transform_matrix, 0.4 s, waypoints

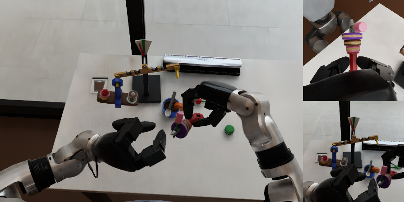R 278 -96 143, -41 52 -75, 76 65 4, 13, tips -12 68 124, -12 89 121, -48 37 56. L 219 -10 219, 60 -77 -20, -68 -63 38, 23, tips 22 69 121, 25 100 126, 51 42 48. Camera 0 -6 709, 50 1 -86, 1 -100 -1
right matrix: -0.504 0.760 -0.410 0.278 0.554 0.649 0.521 -0.096 0.662 0.036 -0.748 0.143; gripper: 0.013; thumb: -0.012 0.068 0.124; index: -0.012 0.089 0.121; middle: -0.048 0.037 0.056
left matrix: 0.420 -0.677 0.604 0.219 0.098 -0.628 -0.772 -0.010 0.902 0.383 -0.198 0.219; gripper: 0.023; thumb: 0.022 0.069 0.121; index: 0.025 0.100 0.126; middle: 0.051 0.042 0.048

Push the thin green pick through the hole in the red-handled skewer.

right matrix: -0.563 0.793 -0.232 0.283 0.650 0.598 0.469 -0.093 0.510 0.113 -0.853 0.145; gripper: 0.000; thumb: -0.012 0.067 0.124; index: -0.012 0.090 0.121
left matrix: 0.543 -0.410 0.733 0.217 0.287 -0.729 -0.621 0.027 0.789 0.547 -0.279 0.208; gripper: 0.030; index: 0.025 0.099 0.126
